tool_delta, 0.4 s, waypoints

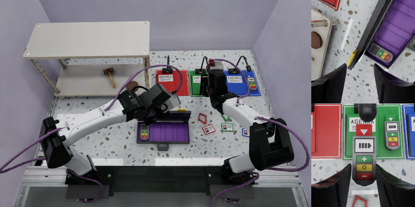R 231 841 568, 2 56 83, 100 0 -2, 40. L -41 774 402, 26 84 48, 41 36 -84, 50. Camera 964, -2 87 50, 100 2 0

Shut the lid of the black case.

R500500500500500500460 L481477507500475539501
